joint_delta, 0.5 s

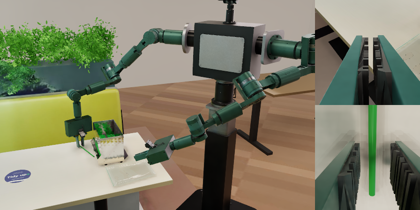R joints -90 45 109 -57 44 80 -97, 447 -683 18, 1 0 -100, 97 -24 0, 22. L joints 9 101 -130 20 -33 27 91, 625 -88 210, 30 -84 -45, -94 -34 0, 5. Torso joints 125. Base. Camera 1566 704 896, -76 -55 -34, -59 81 0

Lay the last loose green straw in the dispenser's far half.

R497500500496500501502484 L500500500500500500500499
